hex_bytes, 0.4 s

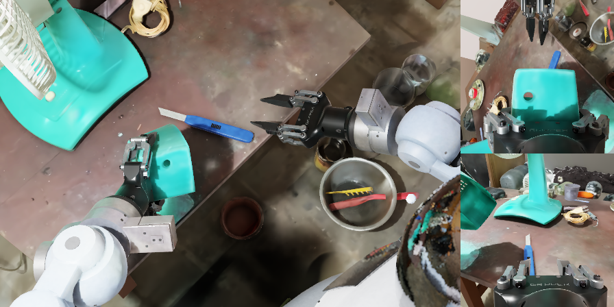R 52 1143 483, -82 47 33, 37 0 93, 42. L -110 1079 375, 21 68 70, 11 69 -71, 91. Camera 1218, 0 94 34, 100 0 0

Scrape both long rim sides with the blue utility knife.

8697219E187B8377AB9917388CD6A383E7B99B0846
